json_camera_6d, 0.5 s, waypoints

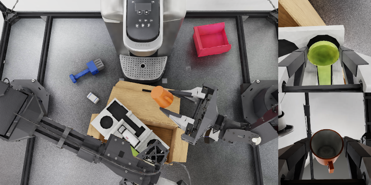R 76 24 562, -88 -36 30, -43 87 -24, 45. L 17 216 651, 3 24 97, -68 72 -15, 41. Camera 815, -2 -27 -96
{"right": {"position": [0.076, 0.024, 0.562], "rotation": [0.181, 0.341, 0.922, -0.433, 0.870, -0.237], "gripper": 0.045}, "left": {"position": [0.017, 0.216, 0.651], "rotation": [0.735, 0.653, -0.183, -0.678, 0.719, -0.154], "gripper": 0.041}}

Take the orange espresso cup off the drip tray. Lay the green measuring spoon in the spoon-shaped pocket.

{"right": {"position": [0.076, 0.024, 0.562], "rotation": [0.181, 0.340, 0.923, -0.432, 0.870, -0.236], "gripper": 0.033}, "left": {"position": [0.018, 0.217, 0.652], "rotation": [0.735, 0.654, -0.181, -0.678, 0.719, -0.155], "gripper": 0.056}}
